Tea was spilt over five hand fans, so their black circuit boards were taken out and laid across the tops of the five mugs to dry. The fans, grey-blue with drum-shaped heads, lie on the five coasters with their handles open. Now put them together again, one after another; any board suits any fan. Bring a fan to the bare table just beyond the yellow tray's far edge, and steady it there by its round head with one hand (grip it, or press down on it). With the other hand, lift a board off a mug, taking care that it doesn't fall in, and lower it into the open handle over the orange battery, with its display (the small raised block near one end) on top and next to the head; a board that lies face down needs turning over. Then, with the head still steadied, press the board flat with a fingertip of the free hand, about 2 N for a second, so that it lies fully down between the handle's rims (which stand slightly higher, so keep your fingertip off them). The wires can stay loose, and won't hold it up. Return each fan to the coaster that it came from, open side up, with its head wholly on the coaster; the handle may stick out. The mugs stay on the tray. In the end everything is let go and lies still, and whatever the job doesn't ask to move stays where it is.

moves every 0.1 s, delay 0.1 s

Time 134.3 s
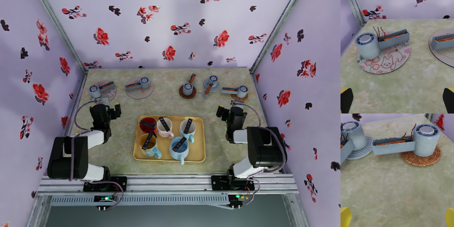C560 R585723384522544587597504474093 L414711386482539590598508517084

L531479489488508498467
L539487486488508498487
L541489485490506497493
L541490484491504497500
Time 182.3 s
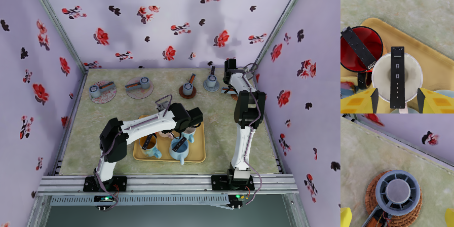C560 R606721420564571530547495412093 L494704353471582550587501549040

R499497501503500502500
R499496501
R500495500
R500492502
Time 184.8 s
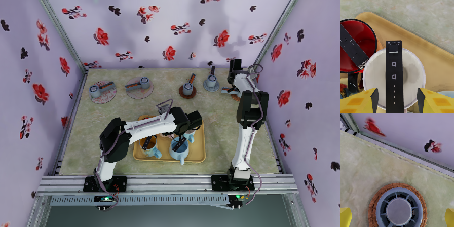C560 R611721422563569534545502411093 L495711353473582550588501547040

R504535501494498501500 L492510505
R503534502494498500500 L490510505
R503535502494498500500 L490510504
R501533501494498500500 L490508504
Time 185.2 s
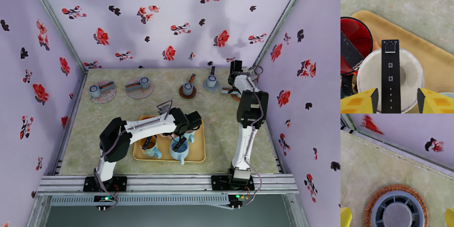C560 R612724423563570534545502411093 L495713354474582551589500546040

R501530500495498501500 L491506503
R500527500495498501500 L491504503
R500527499495498501500 L491504502
R500526499495498501500 L490504502
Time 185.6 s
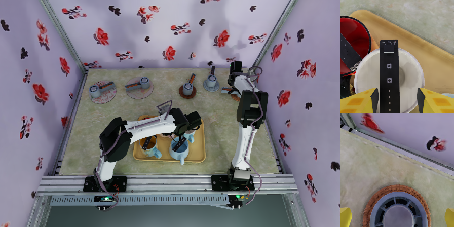C560 R613725423563570534545502411093 L495713354474582551589499546040

R500526499494498500500 L490504502
R500523498495498500500 L491503502
R500516498496499500500 L495500502
R499506500 L498498501
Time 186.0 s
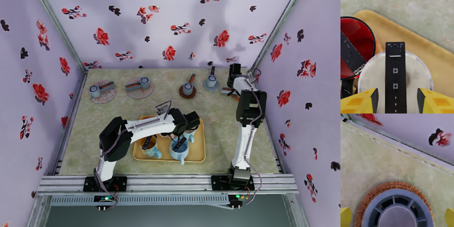C560 R613731423563571532547498412093 L493715355472582550588501547040

R500498502 L500497500
R500496502 L500496500
R500496502 L500496500
R500496502 L500497500
R500497502 L500497500
R500497502 L500497500
R500497502 L500497500
R500497502 L500497500
R500497502 L500497500
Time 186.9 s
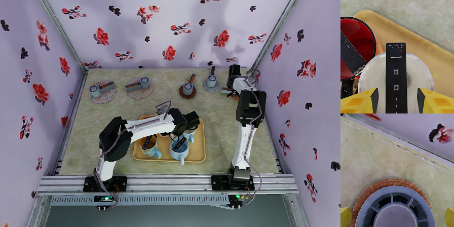C560 R613732422562572531547497412093 L493715355472582550588501547040

hold
hold
hold
hold
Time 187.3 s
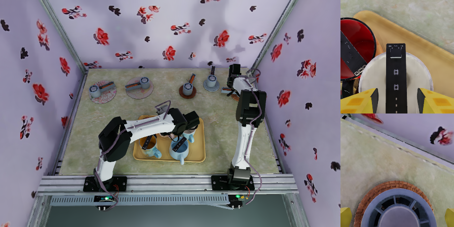C560 R613732423562571532547498412093 L493715355472582550588501547040

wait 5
R500500499500500500460 L500500500500500500460
R500500499500500500460 L500500500500500500460
R500500499500500500460 L500500500500500500481
R500500499500500500460 L500500500500500500481
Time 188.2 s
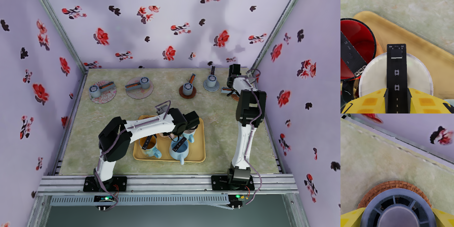C560 R613732423562571532547498412059 L493715355472582550588501547019

R500500499500500500460 L500500500500500500481
R500500499500500500460
L499485500500506500490
L499470501500512500490
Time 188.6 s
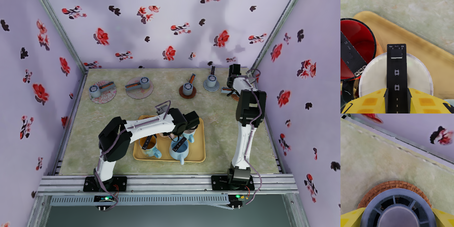C560 R613732423562571532547498412059 L493715355472582551588501547019

L499469501500512500490
L495473505500515500490
L491482508499518502490
L486489513498522503490
